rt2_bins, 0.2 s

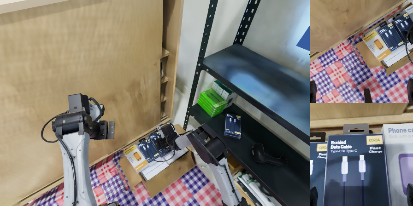R 437 20 309, 53 31 -79, 50 -87 0, 97. L 272 291 688, 44 -1 -90, 0 -100 1, 98. Camera -90 72 1264, 66 -1 -75, -4 -100 -2

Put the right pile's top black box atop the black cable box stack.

0 128 128 128 128 128 129 0 128 128 128 128 128 128 0
